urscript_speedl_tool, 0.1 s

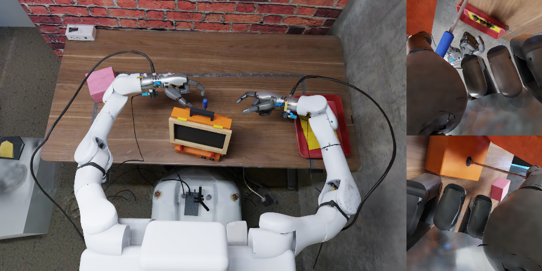R 174 1084 479, -90 25 -36, 12 -65 -75, 82, tips -31 -110 250, -30 -208 251, -3 -137 150, 18 -140 143, 34 -152 127. L -21 1049 502, 67 46 -59, 65 2 76, 57, tips -52 133 240, -51 199 239, -19 146 142, 0 150 132, 19 159 122. Camera 1306, 1 95 32, 100 -1 0

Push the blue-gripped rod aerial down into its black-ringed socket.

speedl(in_tool([0.000, 0.000, 0.000, 0.00, 0.00, 0.00]), a=5) # right
rq_move(25) # right
set_thumb([0.000, 0.000, 0.000]) # right
set_index([0.000, 0.000, 0.000]) # right
set_middle([0.000, 0.000, 0.000]) # right
set_ring([0.000, 0.000, 0.000]) # right
set_little([0.000, 0.000, 0.000]) # right
speedl(in_tool([0.005, 0.002, -0.024, 0.00, 0.00, 0.00]), a=5) # left
rq_move(92) # left
set_thumb([0.000, 0.000, 0.000]) # left
set_index([0.000, 0.000, 0.000]) # left
set_middle([0.000, 0.000, 0.000]) # left
set_ring([0.000, 0.000, 0.000]) # left
set_little([0.000, 0.000, 0.000]) # left
